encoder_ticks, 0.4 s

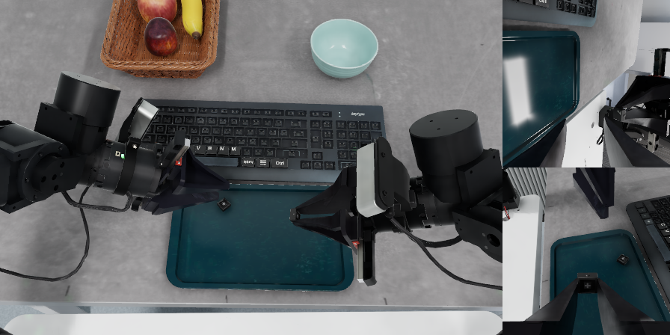R joints 32 62 25 -4 -44 -27, 171 -61 128, 8 87 -48, 98 -15 -10, 15. L joints -26 77 37 -10 52 -45, 209 50 129, 0 -88 -48, 1 -48 88, 27. Camera -33 5 623, 48 0 -87, -1 -100 0
2411,2750,2331,2001,1549,1746,15,1748,2926,2464,1936,2643,1532,27

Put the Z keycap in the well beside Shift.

2415,2815,2256,2346,1460,1863,7,1715,2882,2320,2303,2719,1309,28
